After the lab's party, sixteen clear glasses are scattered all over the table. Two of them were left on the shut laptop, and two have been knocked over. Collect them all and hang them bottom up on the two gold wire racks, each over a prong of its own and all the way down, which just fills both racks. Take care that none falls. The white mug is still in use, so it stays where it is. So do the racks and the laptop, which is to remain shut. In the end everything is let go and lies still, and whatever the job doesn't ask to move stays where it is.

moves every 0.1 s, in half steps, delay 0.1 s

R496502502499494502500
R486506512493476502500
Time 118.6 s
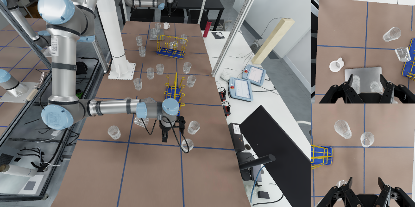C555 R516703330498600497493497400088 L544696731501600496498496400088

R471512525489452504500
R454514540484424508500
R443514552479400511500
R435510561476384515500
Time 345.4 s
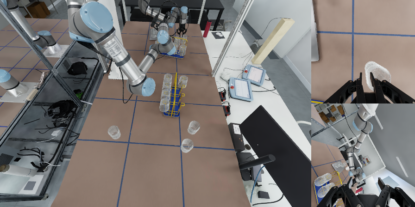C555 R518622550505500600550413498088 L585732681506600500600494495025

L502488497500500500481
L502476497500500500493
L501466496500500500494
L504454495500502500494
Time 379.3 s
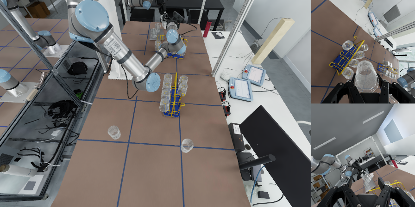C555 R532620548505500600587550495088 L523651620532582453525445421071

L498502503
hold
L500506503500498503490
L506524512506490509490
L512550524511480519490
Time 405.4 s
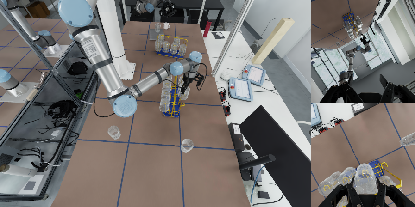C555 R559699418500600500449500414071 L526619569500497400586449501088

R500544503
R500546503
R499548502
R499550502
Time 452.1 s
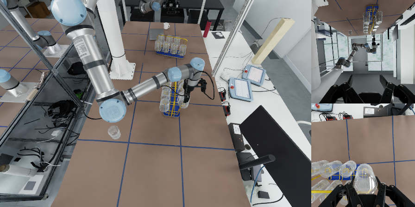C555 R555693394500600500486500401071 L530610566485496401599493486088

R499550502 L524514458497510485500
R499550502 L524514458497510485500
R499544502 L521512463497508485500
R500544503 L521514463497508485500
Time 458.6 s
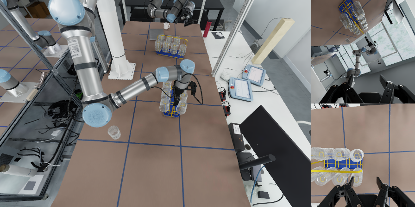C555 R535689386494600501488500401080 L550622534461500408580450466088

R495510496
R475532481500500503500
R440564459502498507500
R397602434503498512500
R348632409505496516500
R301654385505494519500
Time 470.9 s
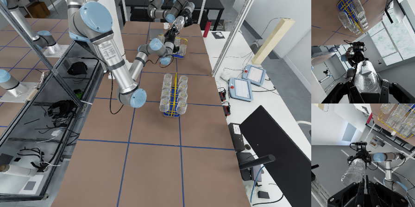C555 R536624524523465591423550539008 L548622530461500408580450466071

R491486483500500500540 L507484518500500500470
R489476474500500500540 L511476526500500500470
R487472467500500500540 L514470534
R488468463500500500540 L516468538
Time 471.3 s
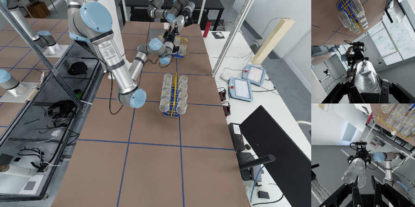C555 R536623523523465591423550539048 L549620531460500408580450466071

R489474469500500500540 L514474534
R491482476500500500531 L511480526
R495488484499500502517 L507488518
R497494490 L506494512
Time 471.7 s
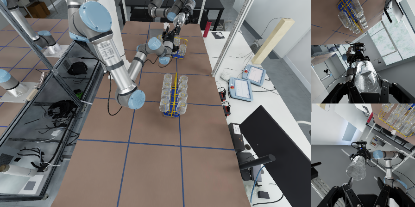C555 R534620520523465591423550539087 L550617534460500408580450466071

R499496494 L504496508
R501498496 L502498507
L504500505
L502500504
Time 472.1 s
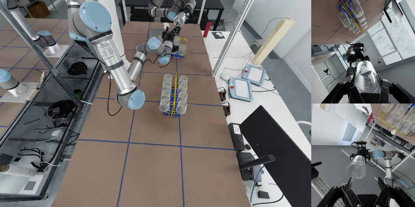C555 R534619519523465591422550539088 L550617535461500408580450466071

hold
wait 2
L497504500501500498490
L495512504503502490490
L491528511504506478490
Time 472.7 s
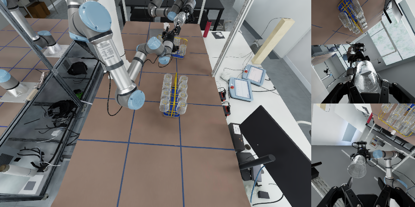C555 R534619519523465591422550539088 L551617536461500408580450466071

L487548523508510463490
L485568536510516447490
L487590550514522433490
L489608567515530421490
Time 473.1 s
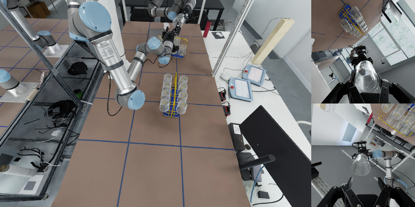C555 R534619519523465591422550539088 L549621538458508410571441462071

L495626582518538408490
L503638601519546399490
L516648618520554392490
L529652636521562387490
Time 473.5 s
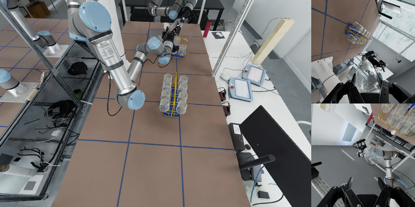C555 R534619519523465591422550539088 L548635547452531418539423449071

L546652654522568386490
L562648669525576385490
L578640681526582387490
L594628690528588391490
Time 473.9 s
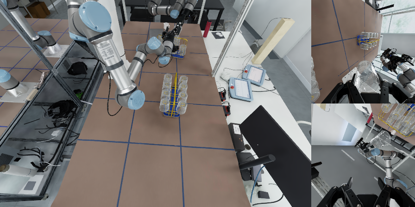C555 R534619519523465591422550539088 L551651562453557432493421439071

L604612696533592397490
L615594699536592404490
L620576698539592414490
L622558692540588422490
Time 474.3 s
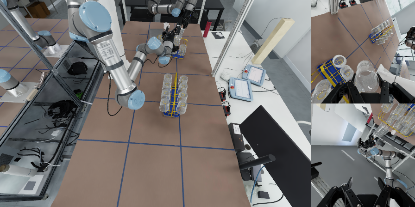C555 R534619519523465591422550539088 L562667585466583456439445443071

L621540681541584433490
L615526666539576442490
L604514648538568451490
L589506627535558461490
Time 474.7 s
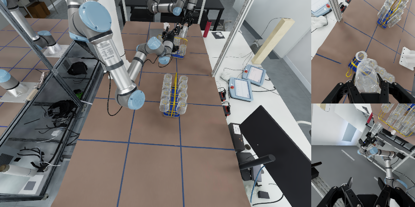C555 R534619519523465591422550539088 L578674609485597483407481468071

L573500602529546469490
L552498573521534479490
L533498548515522487490
L519498527509512492490
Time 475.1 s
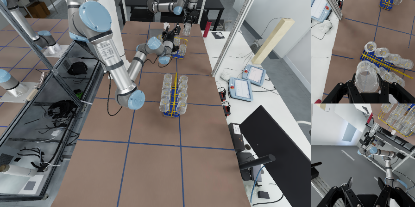C555 R534619519523465591422550539088 L587674622497600497401497487071

L511500516505506496490
L505500506
L503500502
hold
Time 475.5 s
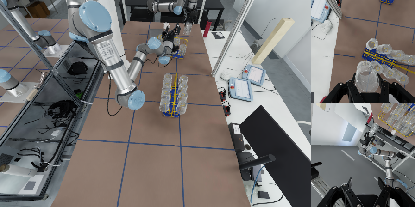C555 R534619519523465591422550539088 L589674625500600500400500490071

hold
hold
hold
hold
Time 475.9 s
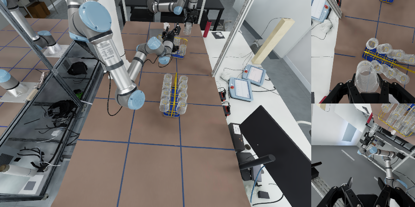C555 R534619519523465591422550539088 L589674625500600500400500491071

L500510497
L500524497
L500536497
L498546499
L497554500
L499554502
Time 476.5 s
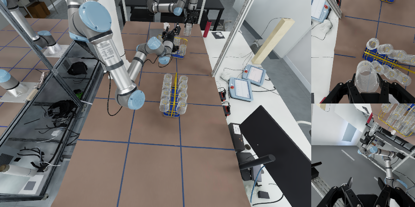C555 R534619519523465591422550539088 L589676625500600500400500491071

L499556502
L499556502
L496556502
L496556502
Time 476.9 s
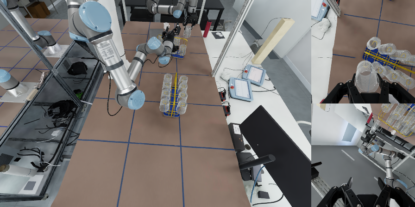C555 R534619519523465591422550539088 L589682624500600500400500491071

L496556502
L497556500
L497556500
L496556502
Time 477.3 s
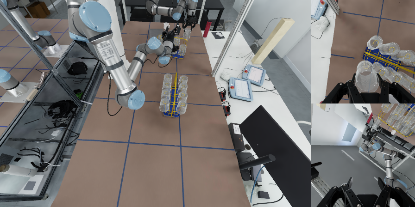C555 R534619519523465591422550539088 L589688624500600500400500491071

L496556502
L496556502
L496556502
L496556502
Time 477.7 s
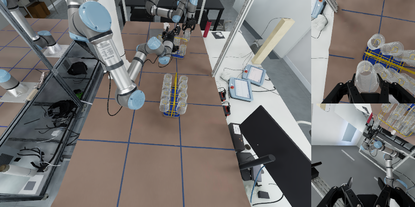C555 R534619519523465591422550539088 L589694624500600500400500491071

L498556503
L498548503
L498548503
L496548502
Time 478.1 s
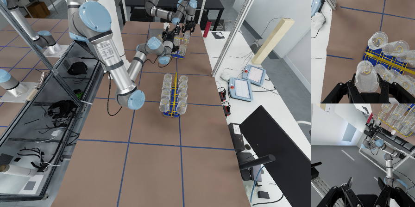C555 R534619519523465591422550539088 L590700624500600500400500491071

L496550502
L496552502
L496554502
L495556504
